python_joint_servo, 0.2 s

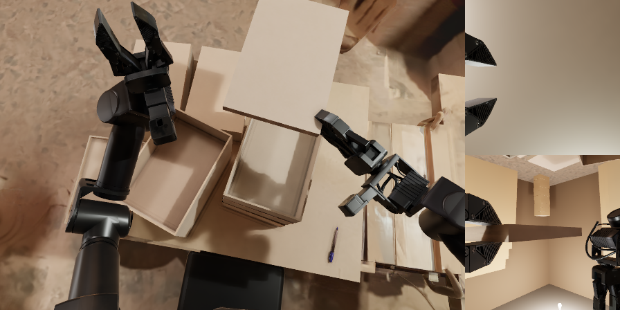R joints -73 -73 85 -109 17 -16 -17, 522 -106 486, 58 81 5, -3 -3 100, 21. L joints -46 26 -17 -74 -33 -54 59, 486 264 767, 0 0 100, 44 -90 0, 43. Camera 215 49 1096, 28 5 -96, 18 -98 0
right.servo_j([-1.268, -1.269, 1.490, -1.909, 0.303, -0.283, -0.295])
right.gripper.move(0.021)
left.servo_j([-0.806, 0.458, -0.291, -1.283, -0.578, -0.941, 1.036])
left.gripper.move(0.043)

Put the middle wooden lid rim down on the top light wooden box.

right.servo_j([-1.176, -1.392, 1.702, -2.003, 0.484, -0.185, -0.508])
right.gripper.move(0.000)
left.gripper.move(0.044)
